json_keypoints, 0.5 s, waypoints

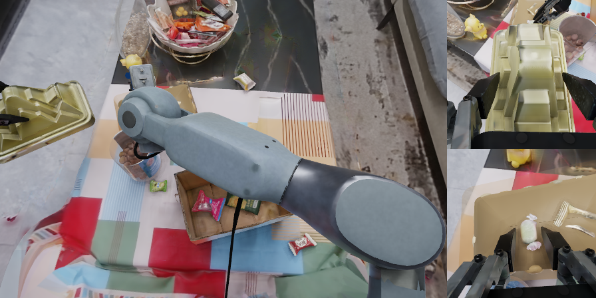R 653 173 95, 50 30 -81, 32 -94 -15, 32. L 557 379 254, 35 -57 -75, -85 -53 0, 75. Camera 289 -48 706, 40 2 -92, 6 -100 0
{"right": {"points": [592.9, 136.8, 192.4, 645.1, 197.5, 99.3, 661.6, 148.5, 91.3]}, "left": {"points": [514.9, 447.3, 343.0, 516.9, 354.3, 253.5, 597.4, 404.3, 253.6]}}

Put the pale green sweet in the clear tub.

{"right": {"points": [593.7, 137.3, 196.4, 646.5, 200.7, 104.6, 664.4, 146.6, 95.7]}, "left": {"points": [514.8, 447.0, 342.8, 534.1, 364.8, 253.4, 580.0, 393.3, 253.4]}}
